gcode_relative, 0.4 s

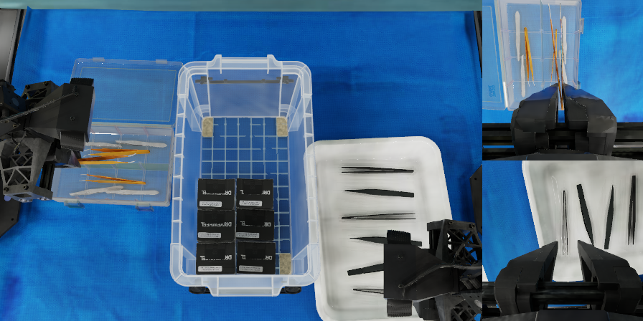R -134 -232 112, 0 21 -98, 100 -8 -2, 22. L 30 242 134, -7 -32 -95, -100 0 7, 3. Camera -163 -2 766, 30 2 -95, 2 -100 -1

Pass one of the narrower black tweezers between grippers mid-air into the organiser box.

T1 G91 G1 X-3.0 Y-2.0 Z-17.1 A0.2 B-0.2 C0.0 S21.7
T2 G91 G1 X-0.8 Y1.1 Z-21.0 A0.0 B1.4 C0.0 S0.0
